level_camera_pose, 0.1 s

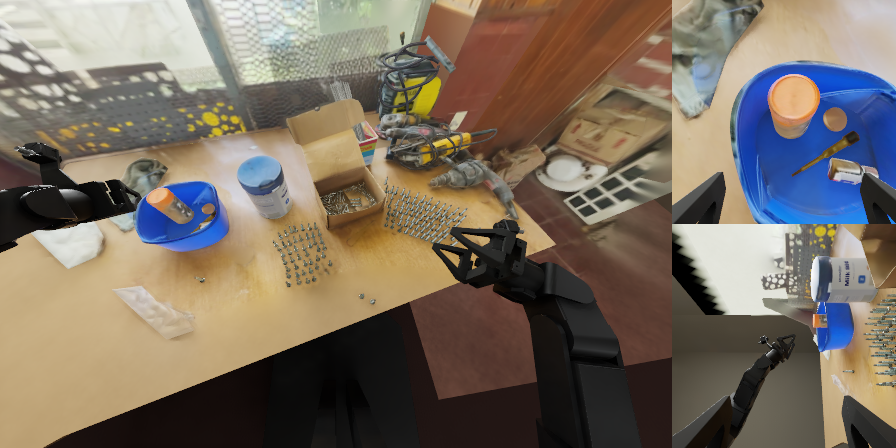R 208 316 146, -85 -1 53, -1 100 1, 64. L -494 344 257, -25 72 65, 93 1 36, 77. Base. Camera 568, 1 87 50, 100 -1 0
R552579287415499553499600501064 L377586314475572565593501536077 B500500500

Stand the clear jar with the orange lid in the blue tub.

R552579287415499553499600501065 L376585315474571566593501536078
